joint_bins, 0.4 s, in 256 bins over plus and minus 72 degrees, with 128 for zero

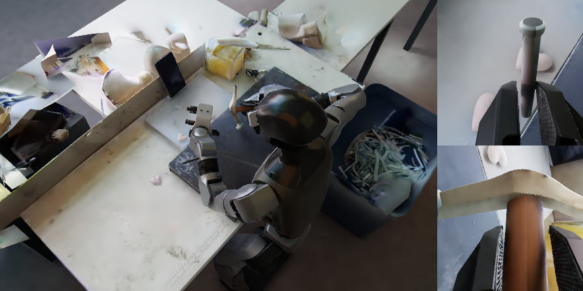R joints -4 -77 30 -40 5 32 -9, 287 -180 110, 86 22 -47, 51 -25 82, 25. L joints -48 6 -26 13 -2 45 -27, 369 -77 84, 52 -67 -53, -82 -57 -9, 10. Camera -170 455 1132, 35 -39 -85, -74 -67 0

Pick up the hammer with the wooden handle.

136 142 106 133 165 133 150 0 95 153 92 120 127 164 87 0
